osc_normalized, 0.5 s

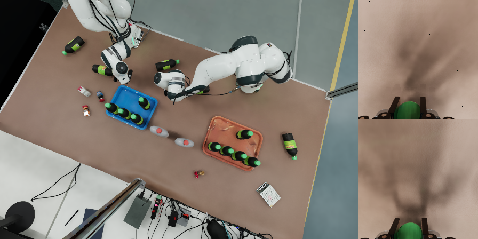R 300 -480 29, -11 -51 -86, 98 10 -19, 31. L 237 79 32, -26 44 -86, -86 -51 0, 28. Camera 647 178 1193, -16 -5 -99, -36 93 1

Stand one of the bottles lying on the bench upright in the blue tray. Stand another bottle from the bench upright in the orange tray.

[0.060, -0.040, 0.356, 0.000, 0.000, 0.000, 0.99, -0.099, 0.168, 0.389, 0.000, 0.000, 0.000, 0.99]
